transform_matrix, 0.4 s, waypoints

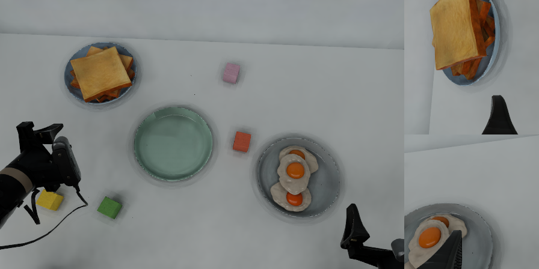R 173 -313 147, 92 -6 -38, -10 -99 -8, 100. L 305 292 110, 78 -11 -61, -62 -13 -77, 43. Camera 101 -3 697, 36 2 -93, 4 -100 0
right matrix: 0.372 -0.101 0.923 0.173 -0.115 -0.991 -0.063 -0.313 0.921 -0.083 -0.380 0.147; gripper: 0.100
left matrix: -0.002 -0.622 0.783 0.305 -0.985 -0.134 -0.108 0.292 0.172 -0.771 -0.613 0.110; gripper: 0.043

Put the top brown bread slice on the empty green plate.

left matrix: -0.319 -0.507 0.801 0.358 -0.948 0.167 -0.272 0.281 0.004 -0.846 -0.533 0.100; gripper: 0.042
